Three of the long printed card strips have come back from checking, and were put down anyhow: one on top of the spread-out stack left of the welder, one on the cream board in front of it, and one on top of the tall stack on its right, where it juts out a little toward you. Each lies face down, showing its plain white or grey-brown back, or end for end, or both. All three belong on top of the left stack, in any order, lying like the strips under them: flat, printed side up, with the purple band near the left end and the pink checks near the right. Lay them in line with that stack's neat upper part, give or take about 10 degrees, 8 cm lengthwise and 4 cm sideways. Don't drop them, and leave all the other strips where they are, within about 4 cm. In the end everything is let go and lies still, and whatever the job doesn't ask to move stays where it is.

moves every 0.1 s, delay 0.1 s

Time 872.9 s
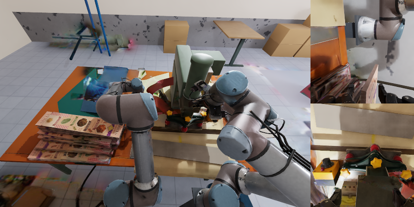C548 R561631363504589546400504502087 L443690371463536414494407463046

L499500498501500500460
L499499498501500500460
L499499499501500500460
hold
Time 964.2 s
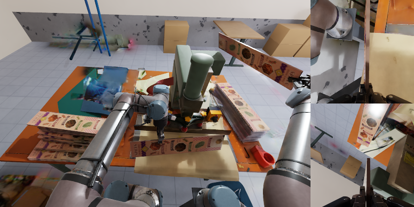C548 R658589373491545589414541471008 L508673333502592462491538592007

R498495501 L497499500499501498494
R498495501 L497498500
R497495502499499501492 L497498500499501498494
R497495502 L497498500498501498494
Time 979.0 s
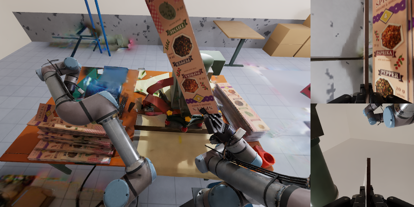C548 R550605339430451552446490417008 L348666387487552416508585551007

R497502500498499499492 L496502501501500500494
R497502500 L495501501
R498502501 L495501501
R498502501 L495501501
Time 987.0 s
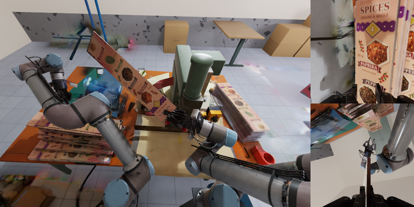C548 R512627353410496544459467415008 L352665389517575436510563577035

R485510503496498496492 L506479492504496496508
R484510503495498496492 L506479492505497497508
R484510503495498496492 L506478492505497497508
R484510503495498496492 L507477492505497497508
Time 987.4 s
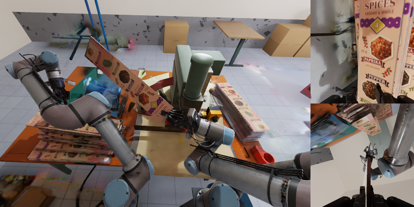C548 R509629353410500543460465415008 L353661387521577440510560579038

R484510502495498496492 L507478492505497497500
R484511502495498496492 L507478492505496497500
R483511502495498495492 L507477492505496497500
R483511502495498495492 L507477492505496497500
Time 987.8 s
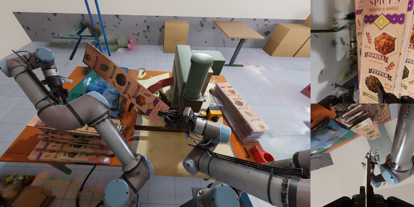C548 R505631354409504541460463416008 L355655386524579443509556582043

R487509502496498496492 L505481494504497498500
R487508502496498496492 L506481494504498498500
R487508501497498496492 L506481495505499499500
R486509501496498496492 L507480494505499499500
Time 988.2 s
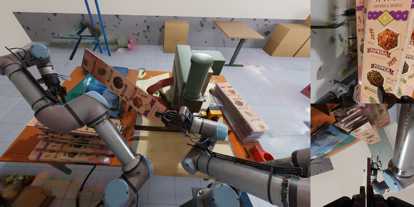C548 R501633354409509540460462417008 L357651384527580447508553584043

R485510500496498496492 L507479494506499499500
R484511501496498496492 L508479494506499499500
R484511501496498495492 L508478494506499499500
R484511501496498495492 L508478494506499500500
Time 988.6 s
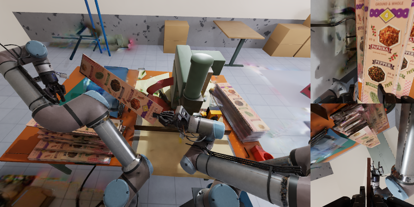C548 R498635354408513538460461417008 L358646383528582451507549587043

R484511501496498495492 L508478494506499500500
R487509500497499496492 L506482495505499500500
R487509500497498496492 L507483495505499500508
R487509499497498496492 L507483495505500501508
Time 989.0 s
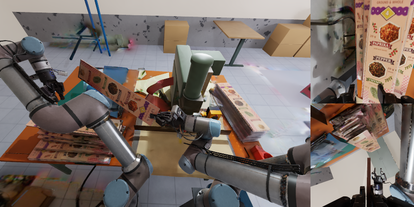C548 R494637354408518536460460418008 L360640382529585455507545589043

R486509499496498496492 L509481495506500501508
R485510498496498495492 L509480495506501502508
R485510498496498495492 L510479495506501502500
R484510498496498495492 L510479495506501502500
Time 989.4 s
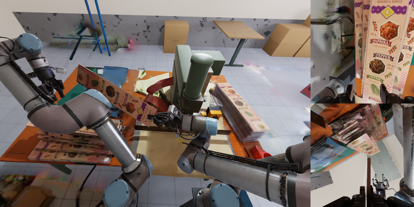C548 R491639354409522534460459418008 L363636381528587459506541591051

R484510498496497495492 L510479495507501502500
R484510498496497495492 L510479494507501502500
R487508499497498496492 L508484495505501501500
R487508498497498495492 L509484495505501502505
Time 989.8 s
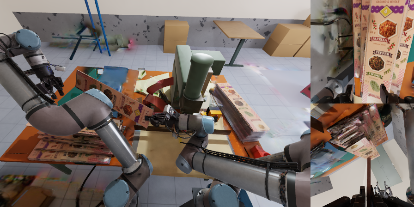C548 R488641353409527531460458419008 L365631379526589463506536593051

R487508497498497495492 L510485496505502503505
R486508497498497495492 L512484496505503503505
R484508496498496495492 L514483496505503504505
R483509495497496495492 L515482496505503504500
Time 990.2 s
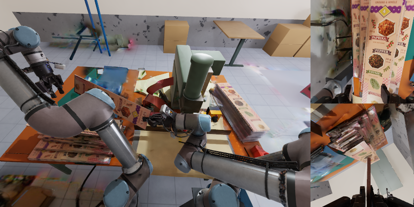C548 R485643353409531529460458419008 L367627378524591467507533594055

R483509495497496494492 L515482495505503504500
R483509495497496494492 L515482495505504504500
R487507496498497495492 L512486496504503503500
R487506495499496496492 L513488497504504503500
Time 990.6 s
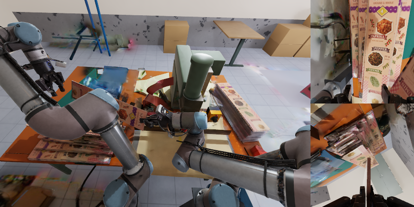C548 R481645351410536525460458418008 L371623377520593470508529595056

R486504495499496496492 L514489497503504504500
R485504494500495496492 L516488497503505505500
R484503493500494496492 L518488497502505505500
R484503493500494495492 L519487496502505505500
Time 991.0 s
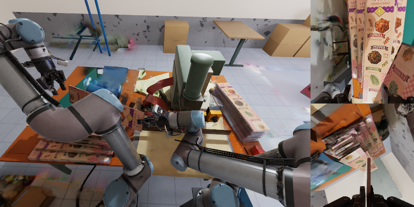C548 R478646350411539522462459417008 L375620377516595472511527596056

R485503493500494496492 L518489497502505505500
R485500493501493496492 L519490497501505505509
R486498493501493497492 L519491498500506506509
R486496493502492498492 L519492499500506506509
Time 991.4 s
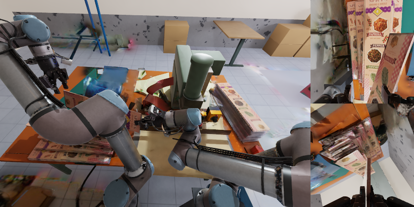C548 R474646348411542517465461415008 L380616376510596472514526596056

R487495493502492498492 L519493499499506506509
R488495493503493499492 L518494499499506505500
R489495494503493499492 L517495499499505505500
R490495495502494499492 L515496499499505504500
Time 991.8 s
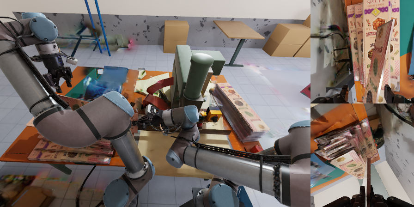C548 R471645347411543513469463412008 L384615376505596471517527595065

R492496496502495499492 L514497500499504504500
R493496496502495500492 L512497500499504504500
R494496497502496500492 L511498500499504503500
R495497498502497500492 L508499500499503503500
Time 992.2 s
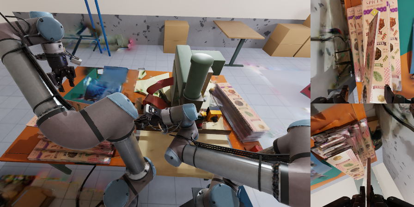C548 R469643346410543510473465410008 L387614376501596470519529594065

R497499499 L507499500499503502506
R498500499 L507499500499502502506
L507499500499502502506
L507499500499502502506
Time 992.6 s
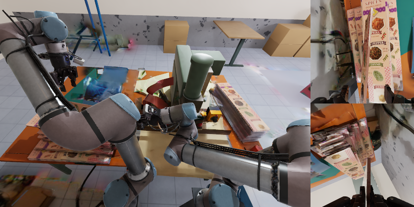C548 R468642345410542509475466409008 L389613376498595470521530593067

L506499501499502502500
L505499501499502502500
L505499501499502502500
L504500500499502502500
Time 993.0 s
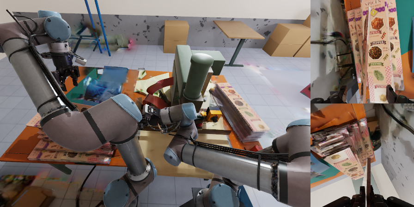C548 R468643345410543509475466409008 L391613376496595469522531592071

L504500500
L504500500499502502500
L504500500
L504500500
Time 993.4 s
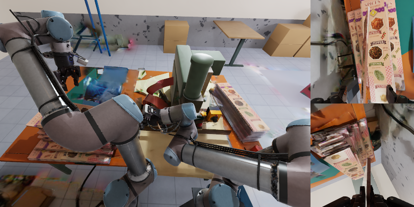C548 R468643345410543509475466409008 L392613376495595468523532592071

L504500500499501502500
L503500500
L503499500499502502500
L503499500
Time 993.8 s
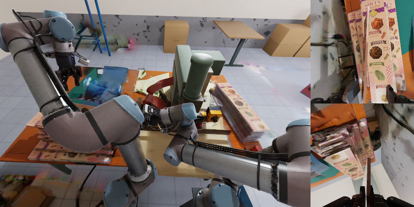C548 R468643345410543509475466409008 L393613376493594468523533591071

L503499500
L503500500
L502500500
hold
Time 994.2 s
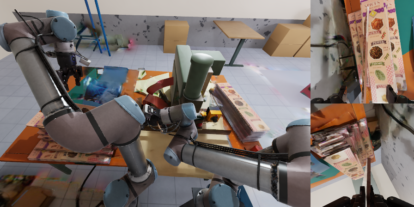C548 R468643345410543509475466409008 L394613376492594467524534591071

hold
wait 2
L499506499499500500492
L498512498499500499492
L497517496498500498492
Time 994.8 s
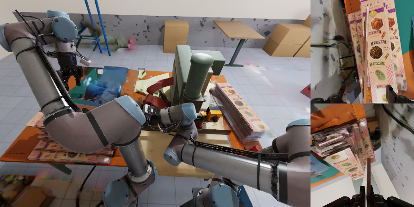C548 R468643345410543509475466409008 L394613376492594467524534591071

L496521495498500497490
L495522494498500497500
L496523494498500497500
L496524494498500497500
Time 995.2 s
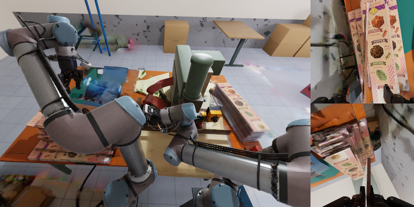C548 R468643345410543509475466409008 L393617375493594465525535590062

L496524494498500497500
L497519495
L497518495499500498490
L497519495499500498490
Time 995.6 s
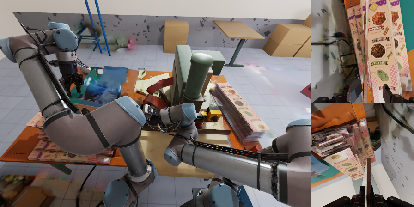C548 R468643345410543509475466409008 L392623374495593464526536590061

L497520494499500498490
L497521494
L497521493
L498520494499500498500
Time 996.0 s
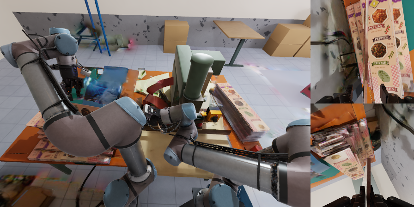C548 R468643345410543509475466409008 L392627372496593463527536589051

L498519494
L498517495
L498515495
L498514496500500498500
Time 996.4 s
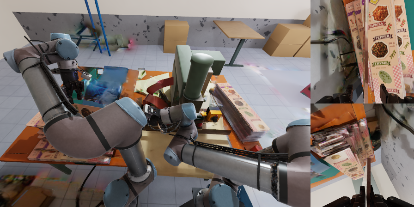C548 R468643345410543509475466409008 L391632371498593462527537589051

L498511496
L499510497500500499490
L499509497500500499490
L500509497500499500490
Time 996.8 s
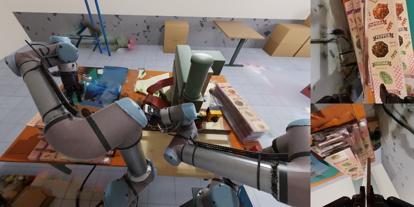C548 R468643345410543509475466409008 L391635370498593462528537589051

L500508497
L500507497
L499507497
L499506497
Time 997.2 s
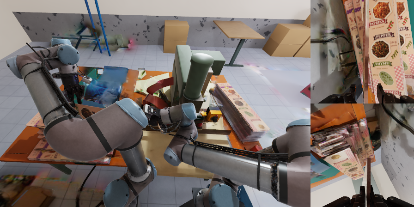C548 R468643345410543509475466409008 L391637369499593462527537589041

L499505497
L499505498
L499504498
L500504498
